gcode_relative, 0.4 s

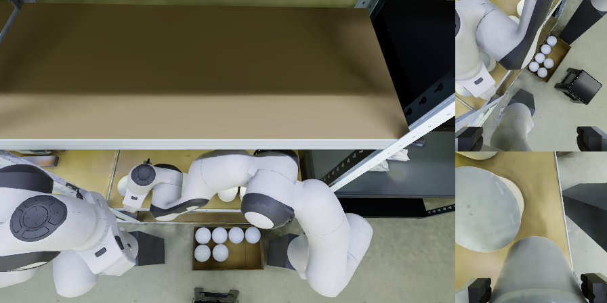R 234 311 133, 10 38 -92, -98 20 -2, 76. L 33 224 442, 2 -2 -100, -81 -59 0, 78. Camera -23 -48 1092, 41 0 -91, 2 -100 1

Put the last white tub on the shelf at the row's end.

T1 G91 G1 X28.5 Y-2.4 Z-21.4 A-0.1 B0.0 C0.7 S65.3
